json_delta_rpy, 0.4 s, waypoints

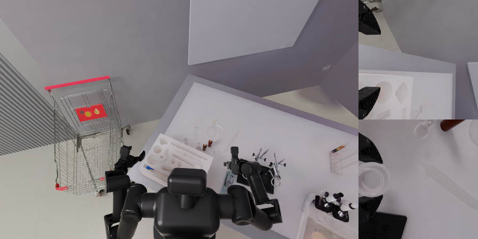R 367 -339 77, 40 -8 -91, -4 -100 7, 53. L 383 324 283, 79 -24 -57, -31 -95 -3, 86. Camera -127 19 1478, 53 2 -85, 2 -100 -1

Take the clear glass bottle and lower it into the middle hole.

{"right": {"position": {"x": 36.5, "y": 50.4, "z": 68.3}, "rotation": {"roll": 1.4, "pitch": -0.7, "yaw": 23.9}, "grip": 0.41}, "left": {"position": {"x": 22.3, "y": -89.6, "z": 7.5}, "rotation": {"roll": -0.7, "pitch": -0.7, "yaw": -20.6}, "grip": 0.43}}
